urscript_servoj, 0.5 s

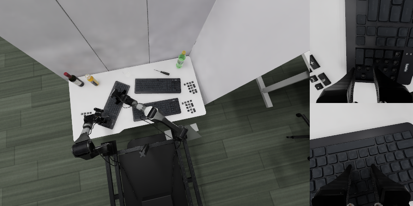R joints 49 150 -121 -5 32 5, 427 166 25, 42 45 -79, 74 -67 1, 30. L joints 4 88 -37 1 40 32, 232 332 52, 2 3 -100, -43 -90 -4, 31. Camera 49 -102 1230, 20 -4 -98, -19 -98 0
servoj([0.8559, 2.6141, -2.1203, -0.0789, 0.5594, 0.0793]) # right
rq_move(176) # right
servoj([0.0751, 1.5361, -0.6491, 0.0156, 0.6923, 0.5524]) # left
rq_move(174) # left

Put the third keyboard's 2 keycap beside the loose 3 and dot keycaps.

servoj([0.8604, 2.6319, -2.1174, -0.0648, 0.5627, 0.0669]) # right
rq_move(173) # right
servoj([0.0234, 1.5610, -0.6296, 0.0172, 0.6530, 0.5824]) # left
rq_move(173) # left
